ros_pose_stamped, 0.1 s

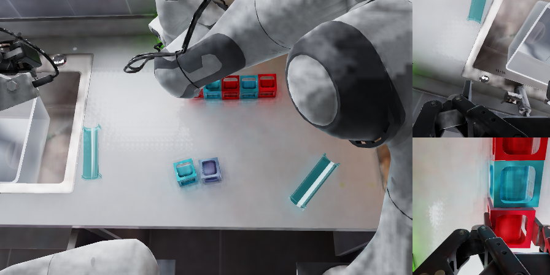R 497 101 35, 0 0 -100, -100 0 0, 45. L 349 402 314, 27 11 -96, -39 92 0, 88. Camera -2 2 912, 37 7 -92, 2 -100 -7
right_pose: {position: {x: 0.4968, y: 0.1015, z: 0.0348}, orientation: {x: -0.707, y: 0.707, z: -0.001, w: 0.000}}
right_gripper: {position: 0.0450}
left_pose: {position: {x: 0.3485, y: 0.4019, z: 0.3137}, orientation: {x: -0.196, y: 0.969, z: 0.030, w: 0.144}}
left_gripper: {position: 0.0876}

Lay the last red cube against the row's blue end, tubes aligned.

right_pose: {position: {x: 0.4956, y: 0.1012, z: 0.0377}, orientation: {x: -0.709, y: 0.705, z: -0.001, w: 0.000}}
right_gripper: {position: 0.0044}
left_pose: {position: {x: 0.3486, y: 0.4019, z: 0.3136}, orientation: {x: -0.196, y: 0.969, z: 0.030, w: 0.144}}
